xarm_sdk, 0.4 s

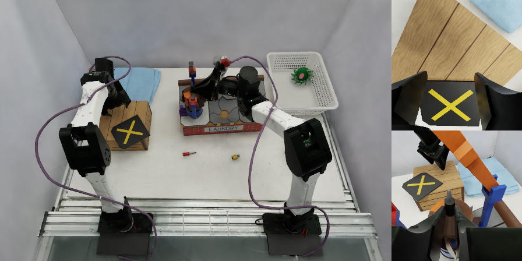R 425 39 275, 24 97 5, 97 -24 -9, 14. L 425 371 154, 37 24 -90, 56 -83 0, 69. Camera -157 10 958, 51 3 -86, 1 -100 -4
right.set_servo_cartesian([424.6, 38.9, 275.2, -62.5, -84.2, -41.5])
right.set_gripper_position(139)
left.set_servo_cartesian([424.9, 370.8, 154.1, 180.0, -26.1, 33.9])
left.set_gripper_position(695)

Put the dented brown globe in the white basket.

right.set_servo_cartesian([416.8, 45.0, 305.6, -93.7, -89.5, -10.1])
right.set_gripper_position(0)
left.set_servo_cartesian([423.0, 369.7, 153.1, 179.9, -25.6, 33.7])
left.set_gripper_position(706)
